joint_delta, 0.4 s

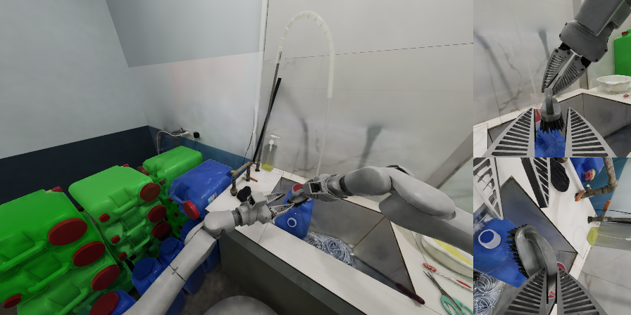R joints -73 -70 15 -143 -26 -38 60, 521 -300 182, 66 7 -74, 74 7 67, 12. L joints 54 16 29 -108 -2 6 -35, 471 -198 171, 41 -91 -8, -91 -40 -14, 50. Base. Camera 49 24 637, 87 0 -50, 0 -100 0

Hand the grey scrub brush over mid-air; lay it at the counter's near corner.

R500500500500499500500488 L478456527537512513530501
